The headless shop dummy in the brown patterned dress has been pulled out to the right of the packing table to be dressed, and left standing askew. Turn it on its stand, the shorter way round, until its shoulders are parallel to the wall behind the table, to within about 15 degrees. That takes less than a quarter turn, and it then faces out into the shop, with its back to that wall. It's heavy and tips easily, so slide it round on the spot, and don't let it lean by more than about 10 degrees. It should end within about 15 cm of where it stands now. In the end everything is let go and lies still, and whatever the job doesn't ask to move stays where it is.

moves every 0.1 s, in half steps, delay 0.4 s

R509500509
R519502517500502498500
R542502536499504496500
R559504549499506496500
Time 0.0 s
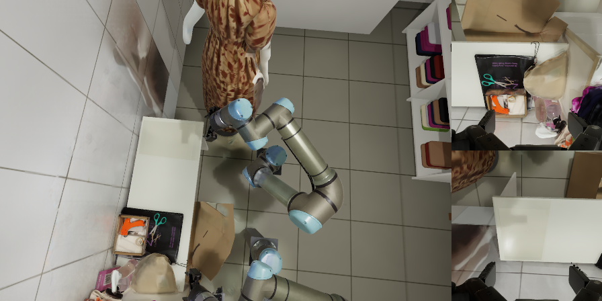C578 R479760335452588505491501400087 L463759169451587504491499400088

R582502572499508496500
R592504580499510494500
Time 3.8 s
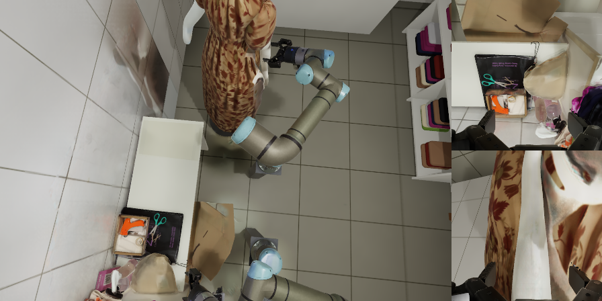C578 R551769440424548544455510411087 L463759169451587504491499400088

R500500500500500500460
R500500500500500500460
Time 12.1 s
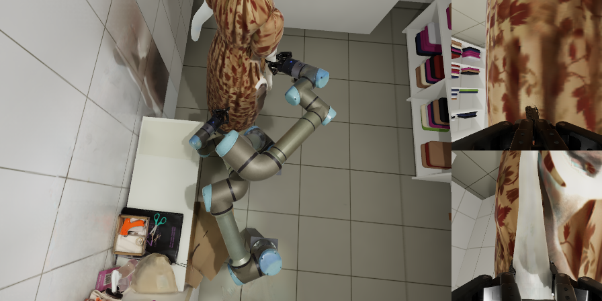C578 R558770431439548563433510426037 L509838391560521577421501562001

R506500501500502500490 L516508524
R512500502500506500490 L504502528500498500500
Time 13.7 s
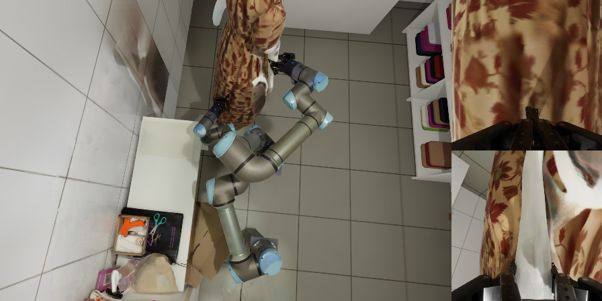C578 R562770432446548569425509435037 L508840412553522582416501554000

hold
R491498506 L495500505500498500500
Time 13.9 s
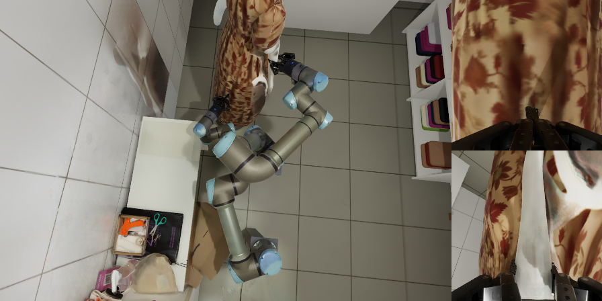C578 R562770432446548569425509435037 L508840412553522582416501554000

R481498509 L489500508
R463498520 L474500516
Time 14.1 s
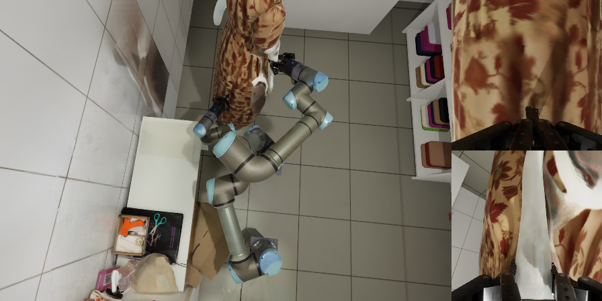C578 R562770432446548569425509435037 L508840412553522582416501554000

R453498526 L467502521500498500500
R446496519 L458498519
R448494506 L456496513500496502500
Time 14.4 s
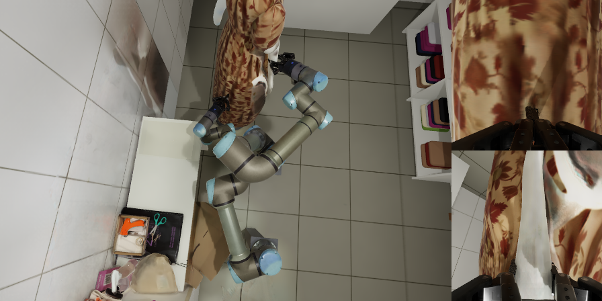C578 R560770433446548569425510435037 L506840413552522583415501553000

R452496477 L448496502500494502500
R455498459 L444498495500494502500
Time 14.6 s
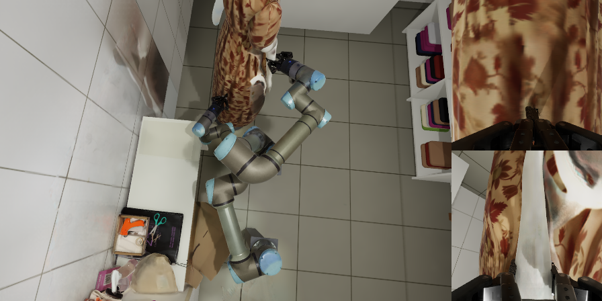C578 R556769435446548569425510435037 L503841415551522583415501553000

R456502440 L442500489500494500500
R454502439 L442500489
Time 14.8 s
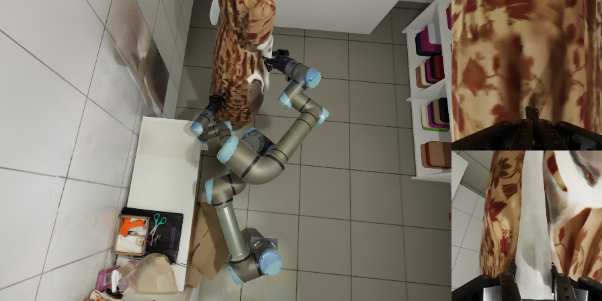C578 R551769436447548569425510435037 L499840416550523583414501552000

R453502437 L442500491500496500500
R453502437 L442500491500496500500
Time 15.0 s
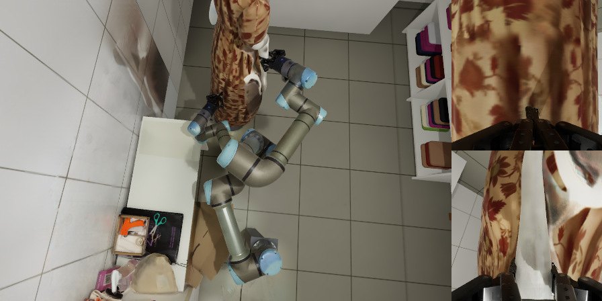C578 R549768433447548569425510435037 L495840416549523584413500550000

R454502442 L448500494498494500500
R455502448 L453500495
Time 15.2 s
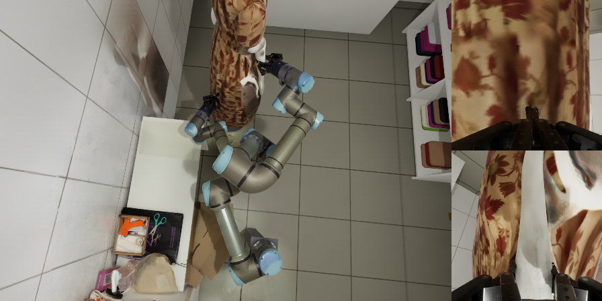C578 R545768427447548570425510435038 L489840415548523585413500549001

R471502460 L471500497500496500500
R485502468 L485498496502496500500
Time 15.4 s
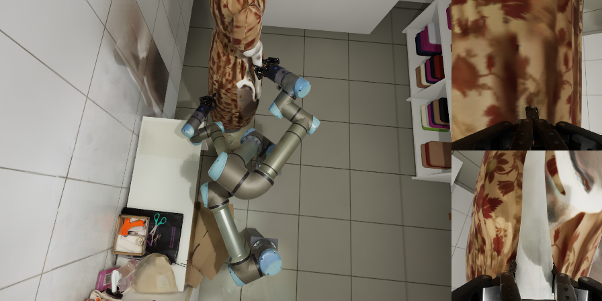C578 R540769420447548569424510435038 L483840413546523586412500548001

R505504479 L505500495
R512504486 L513498494498496500500
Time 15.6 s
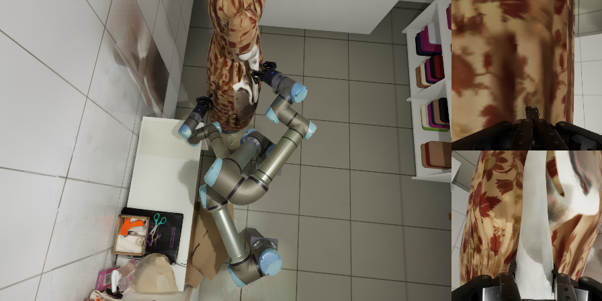C578 R537769417447548570424510435038 L480841413545524586411501546001

R515504492 L515498495
R511502494 L514496496
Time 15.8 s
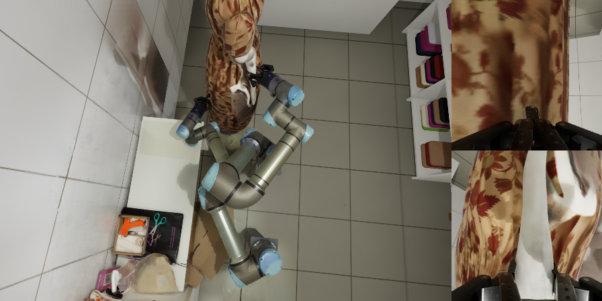C578 R535769413447548569425510435039 L478841412544523587411501545001

R505500495 L508496499
L506496501
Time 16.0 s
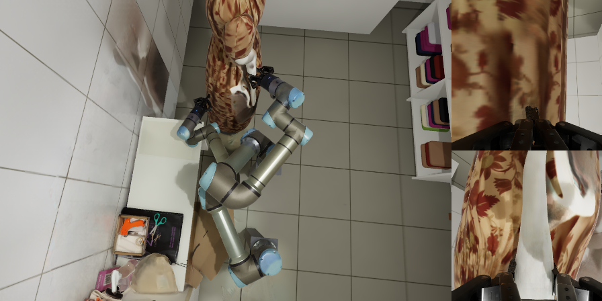C578 R537769412446548569425510435039 L479841412543523587410501544001

L502496502
L502496502
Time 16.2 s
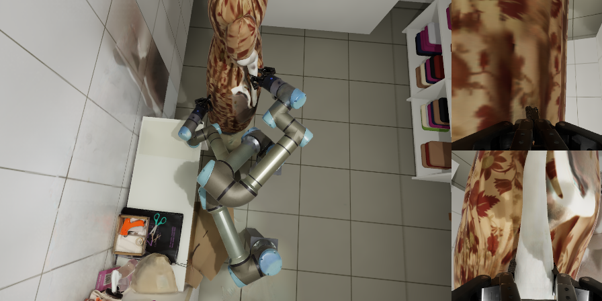C578 R538770412446548569425510435039 L479841412543524587410501544000

L502496502
L502496502
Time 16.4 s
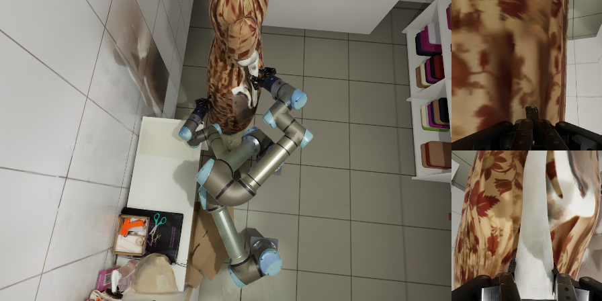C578 R538770411446548569425510435039 L479841411543524587410501544000

hold
hold
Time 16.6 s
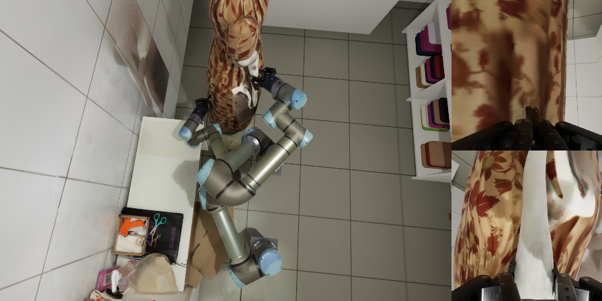C578 R538770411446548569425509435039 L479841411543524587410501544000

hold
R496498503502502500490 L501498504
R493498505 L499498508
R488498502502504500490 L496498511
R485498496 L491500509
R486500486500504500490 L491500506
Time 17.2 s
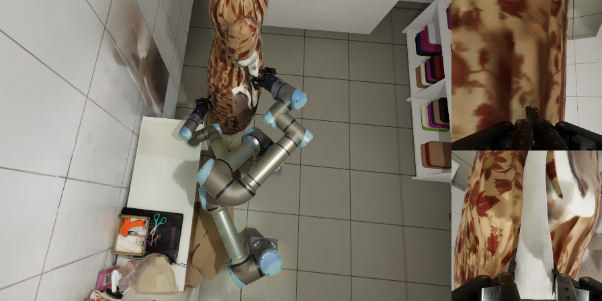C578 R538770412447548569424510435039 L479841412543524587410501544000

R487500480500504500490 L490502502
R495502481 L498502500
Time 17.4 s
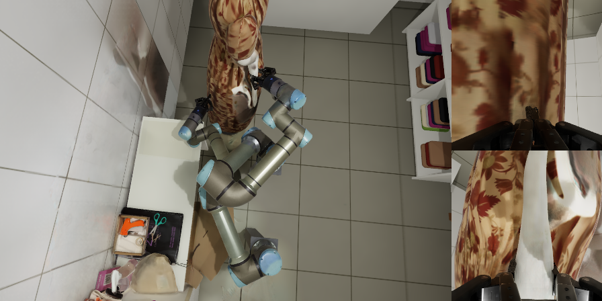C578 R537770412448548570424510436039 L479840413543524587410501544000

R502502488
R512502496 L510502500
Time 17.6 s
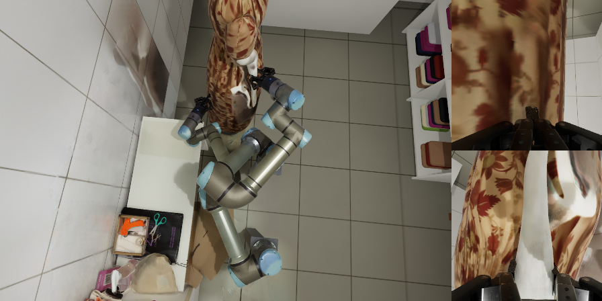C578 R536769411448548571423510437039 L478840413543523587410501544000

R514502502 L517500503
R514500502 L517500503
